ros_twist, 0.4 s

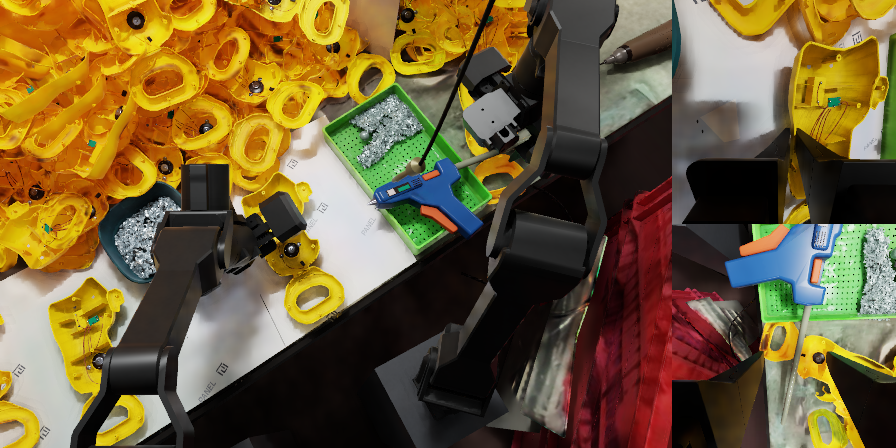R 254 -394 135, -3 7 -100, 100 8 -3, 58. L 307 -35 34, 18 -37 -91, 1 -93 38, 3. Camera 33 -18 852, 29 -15 -95, -46 -89 0

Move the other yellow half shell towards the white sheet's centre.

right_twist: {linear: {x: 0.000, y: 0.000, z: 0.000}, angular: {x: 0.00, y: 0.00, z: 0.00}}
right_gripper: {position: 0.057}
left_twist: {linear: {x: 0.002, y: -0.001, z: 0.004}, angular: {x: 0.00, y: 0.01, z: 0.00}}
left_gripper: {position: 0.024}
